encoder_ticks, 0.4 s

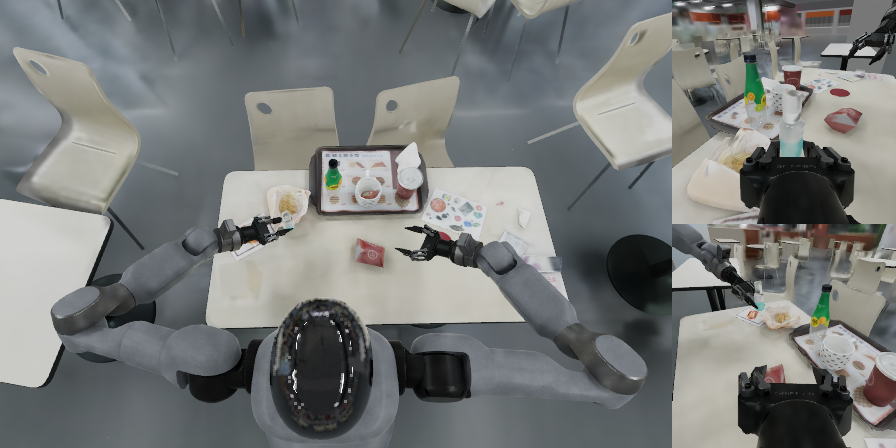R joints -77 3 9 110 54 2 -35, 388 -221 187, 38 76 -52, 89 -45 0, 72. L joints 26 -16 49 -100 -55 -7 25, 452 142 126, 40 -80 -45, -89 -45 0, 35. Camera -18 -14 1363, 36 0 -93, 1 -100 1
1176,2080,2149,3304,2665,2076,1648,72,2341,1862,2610,910,1419,1965,2336,35

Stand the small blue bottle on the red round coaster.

1298,2218,2139,3320,2564,1930,1571,72,2350,1805,2592,886,1450,2008,2315,0
